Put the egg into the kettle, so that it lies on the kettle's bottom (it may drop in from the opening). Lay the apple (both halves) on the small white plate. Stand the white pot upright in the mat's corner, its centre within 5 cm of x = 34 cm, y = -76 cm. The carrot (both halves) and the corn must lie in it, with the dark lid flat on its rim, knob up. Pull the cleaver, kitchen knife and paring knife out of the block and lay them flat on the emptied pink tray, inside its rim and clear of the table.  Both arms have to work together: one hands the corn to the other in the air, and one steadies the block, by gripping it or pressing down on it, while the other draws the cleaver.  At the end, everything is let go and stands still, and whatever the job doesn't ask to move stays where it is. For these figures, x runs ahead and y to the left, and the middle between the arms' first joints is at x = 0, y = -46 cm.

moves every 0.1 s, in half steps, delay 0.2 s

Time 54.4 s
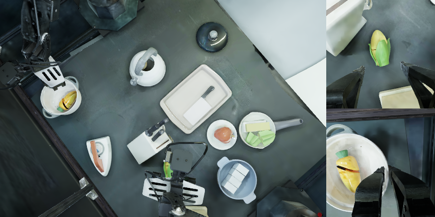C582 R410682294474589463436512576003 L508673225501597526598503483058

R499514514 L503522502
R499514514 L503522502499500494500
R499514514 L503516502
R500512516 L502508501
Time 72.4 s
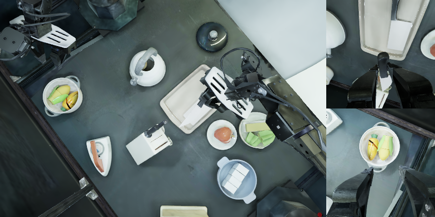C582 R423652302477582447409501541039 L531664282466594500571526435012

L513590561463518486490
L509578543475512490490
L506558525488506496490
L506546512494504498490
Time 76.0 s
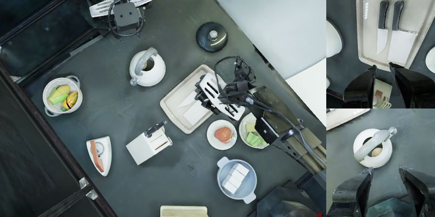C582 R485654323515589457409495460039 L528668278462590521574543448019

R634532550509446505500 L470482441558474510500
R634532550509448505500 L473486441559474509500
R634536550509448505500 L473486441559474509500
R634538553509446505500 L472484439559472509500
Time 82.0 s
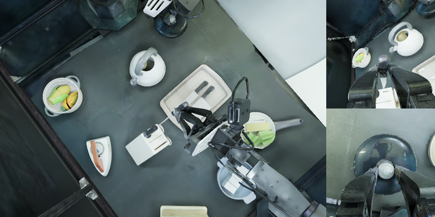C582 R502673348526595480436502423026 L512637273435537566570564533011

R378484467500532503490 L543546555443532491490
R402486463500530503490 L534558547443530488490
R413488462503528502490 L528560542442528490490
R424488458503526502490 L521564537441526491490
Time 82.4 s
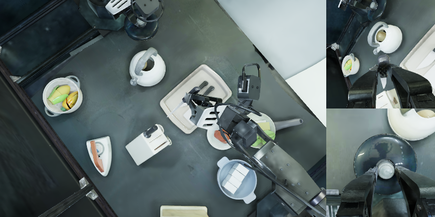C582 R480669342521594474423500437026 L519643282450561562575566497011

R426486455503526500490 L520566536441526491490
R425478441501526498490 L520564533439526493490
R421472430501528498490 L518564532441526494490
R407468411501534498490 L519562530441526494490
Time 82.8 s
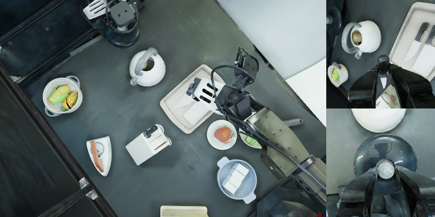C582 R467668335516595472415499447026 L523654288462582543575555463011

R397468398501536498490 L521560532441526494490
R389466389500536497490 L521560532440524496490
R387466385498536499490 L521560532440522496490
R386466387498534499490 L521566532438520497490
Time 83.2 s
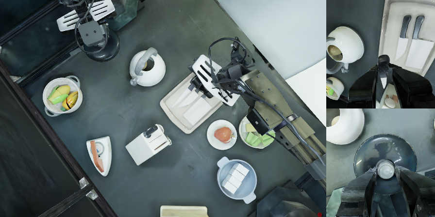C582 R449664320510595471406499465026 L526664294469594516569534436011

R386466387497534500490 L519570530438518497490
R383474390497534500490 L515574522450514499490
R385480391497534500490 L513574516463510499490
R414512412497524500490 L505558509479506501490
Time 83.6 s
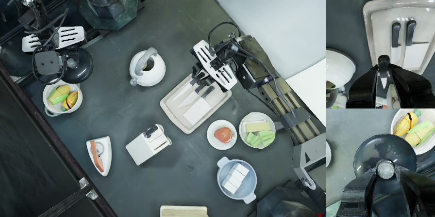C582 R430659301504595470401500485026 L529678299472595486562507422011

R446542432497516500490 L500546503490504503490
R476548456497508500490 L499532502
R486538469 L500526500
R495518481 L505518497
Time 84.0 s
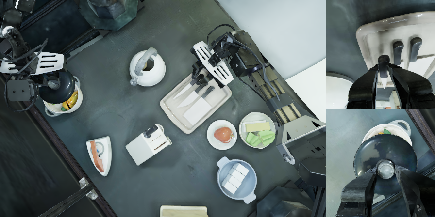C582 R420665290501595470400500496026 L529687301471593479560501420011

R500506490 L504508495
R502500494 L504502495
R504498495 L504502495
R504500495 L505500497
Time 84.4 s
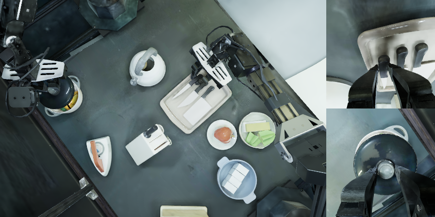C582 R419667288500595469400499497026 L529689301471593479560501420011

R502498497 L505500497
R502498497 L505498497
R501498496 L505500497
hold
hold
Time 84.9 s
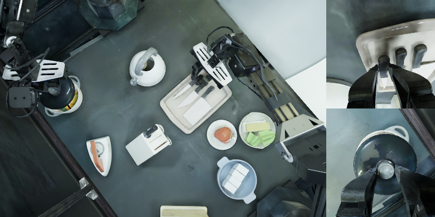C582 R419668288501595469400500497026 L530690300471593478560500420011

L497496500
L497496500
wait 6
R501514498497500500490
R501526493496500499490
R504536495
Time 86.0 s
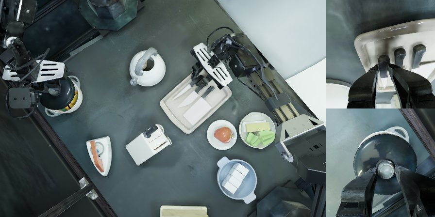C582 R419668287501595468400500497026 L530690300470593478560500420011

R506540499
R505530504
R508520506
R507512508
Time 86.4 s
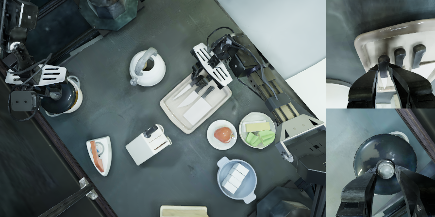C582 R418672285501594466400500498026 L530690300470593478560500420011

R505510509
R505510509
R505510509
R504508508
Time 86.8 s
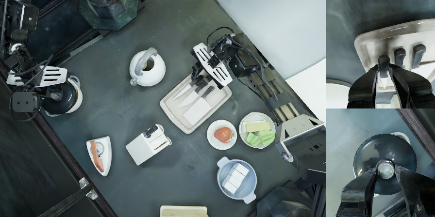C582 R419672285501594466400500498026 L530690300470593478560500420011

R502506504
hold
hold
hold
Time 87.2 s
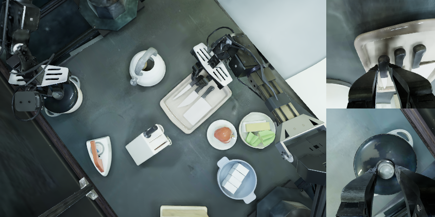C582 R419673286501594467400500497026 L530690300470593478560500420011

hold
R500500500500500500514 L500500500500500500514
R500500500500500500514 L500500500500500500508
R500500500500500500512 L499486507502500501505
L499470514506500502500
R500492500497500500500 L507458513
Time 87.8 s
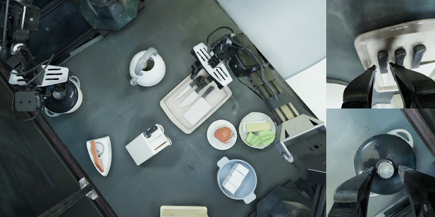C582 R419673286501594467400500497039 L529689301470593478560500420019

R502484501 L516446512
R491458508495502503500 L525442491498502499500
R483434512493502505500 L533442475495504496500
R496424528498502503500 L529450470
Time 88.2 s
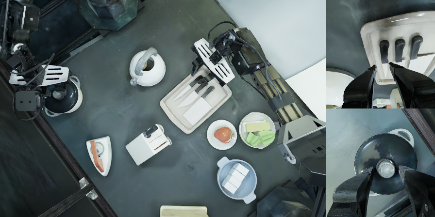C582 R420672286502594467400501496039 L530681301470593479561502421019

R509424537500502500500 L524458470
R511428534 L516480482
R506436528 L512492491
R497456513 L510504497
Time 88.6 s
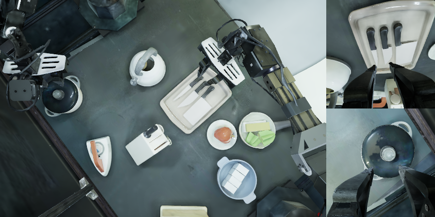C582 R422662292502595468400501495039 L533672297471593479560501420019

R492472504 L510504497
R488480496 L508506499
R488482496 L508506499
R488484496 L507504501
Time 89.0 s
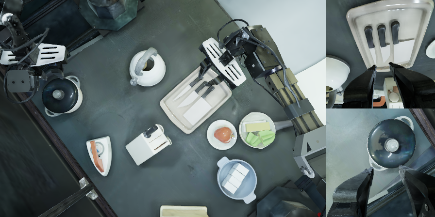C582 R423659295503595468400501495039 L534672296471593478560500420019

R487484494 L503502500
R490488497
R494492498
R498496499
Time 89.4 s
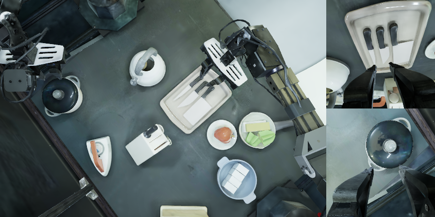C582 R422657294501594467400500496039 L534673296471593478559500420019

hold
hold
hold
hold
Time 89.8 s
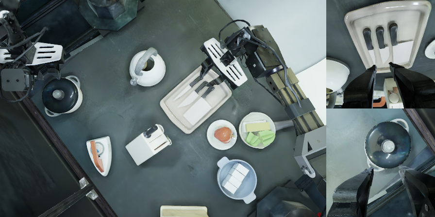C582 R422657294501594466400500497039 L534673296471593478559500420019

hold
hold
hold
hold
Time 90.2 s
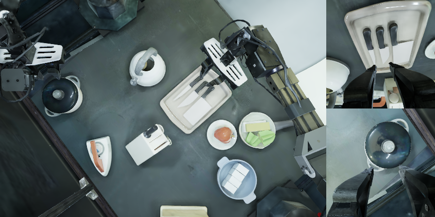C582 R422657294501594466400500497039 L534673296471593478559500420019

hold
hold
hold
hold
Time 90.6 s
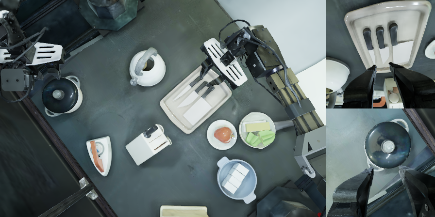C582 R422657294501594466400500497039 L534673296471593478559500420019

hold
hold
hold
hold
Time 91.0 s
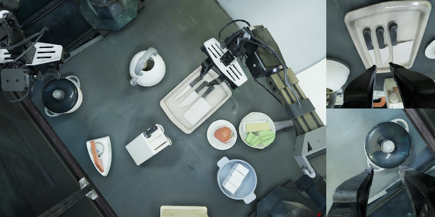C582 R422657294501594466400500497039 L534673296471593478559500420019

done
